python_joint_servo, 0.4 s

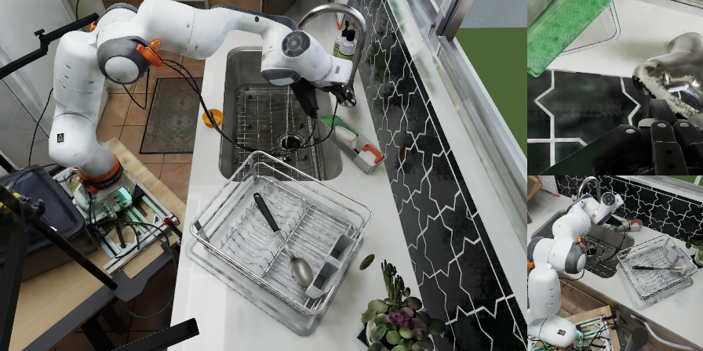R joints -36 27 2 -91 30 153 -31, 685 -450 376, 61 -14 -78, 41 90 16, 0. Camera -94 -852 1127, 41 40 -82, 70 -72 0
arm.servo_j([-0.633, 0.473, 0.028, -1.590, 0.525, 2.665, -0.537])
arm.gripper.move(0.000)

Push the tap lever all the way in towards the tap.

arm.servo_j([-0.691, 0.369, 0.048, -1.702, 0.577, 2.644, -0.615])
arm.gripper.move(0.015)
